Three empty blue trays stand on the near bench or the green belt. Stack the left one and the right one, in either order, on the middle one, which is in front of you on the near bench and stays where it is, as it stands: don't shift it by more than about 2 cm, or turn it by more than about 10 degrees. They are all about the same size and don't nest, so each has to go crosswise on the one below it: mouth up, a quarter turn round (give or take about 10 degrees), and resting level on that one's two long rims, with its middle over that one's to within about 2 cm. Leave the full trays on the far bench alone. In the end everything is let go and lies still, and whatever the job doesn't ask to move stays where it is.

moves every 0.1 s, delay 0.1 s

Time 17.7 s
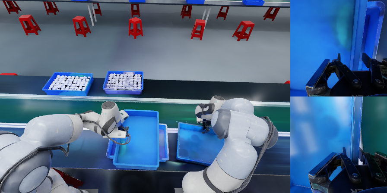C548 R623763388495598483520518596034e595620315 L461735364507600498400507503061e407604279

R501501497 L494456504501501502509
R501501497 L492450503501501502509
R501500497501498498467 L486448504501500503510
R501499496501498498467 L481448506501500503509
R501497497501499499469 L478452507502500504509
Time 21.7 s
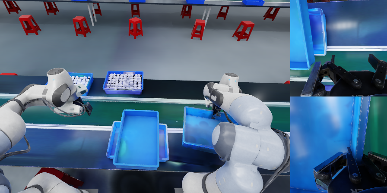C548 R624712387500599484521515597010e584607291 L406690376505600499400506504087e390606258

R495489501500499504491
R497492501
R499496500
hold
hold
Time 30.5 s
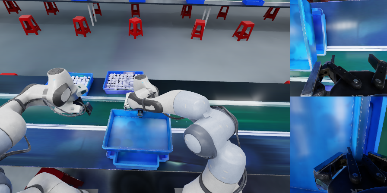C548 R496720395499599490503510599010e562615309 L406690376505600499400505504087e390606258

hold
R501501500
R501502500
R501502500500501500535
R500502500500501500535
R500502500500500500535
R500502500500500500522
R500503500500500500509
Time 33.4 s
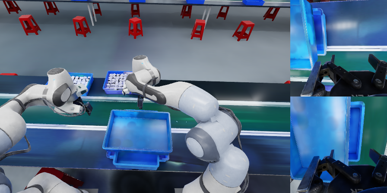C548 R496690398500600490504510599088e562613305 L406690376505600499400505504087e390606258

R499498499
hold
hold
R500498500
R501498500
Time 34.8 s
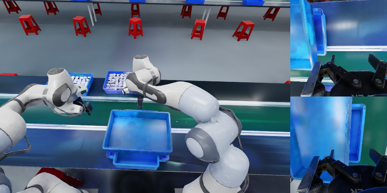C548 R496689398499600490503510599088e562613305 L406690376505600499400505504087e390606258

hold
hold
hold
hold
hold
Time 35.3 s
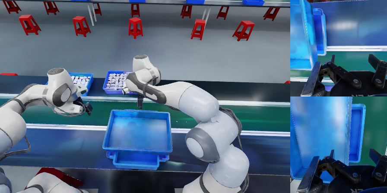C548 R496689398499599490503510599088e562613305 L406690376505600499400505504087e390606258

hold
hold
hold
hold
hold
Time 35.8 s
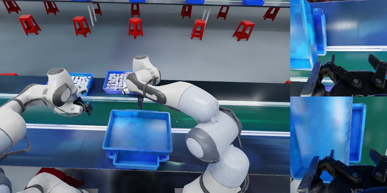C548 R496690398499599490503510599088e562613305 L406690376505600499400505504087e390606258

done
